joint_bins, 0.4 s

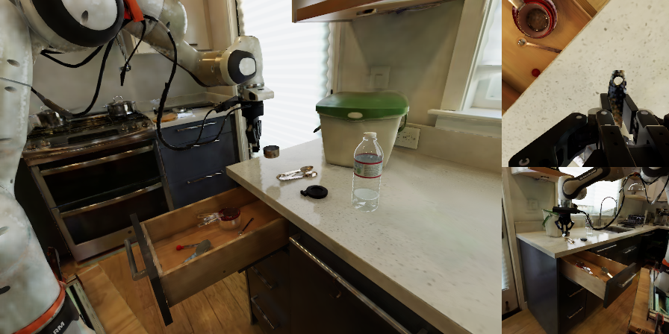R joints 5 23 2 -94 -2 118 68, 664 79 93, 0 0 -100, 87 49 0, 17. Camera 77 -487 380, 64 65 -40, 69 -72 -8

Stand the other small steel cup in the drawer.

128 128 128 128 128 128 128 0
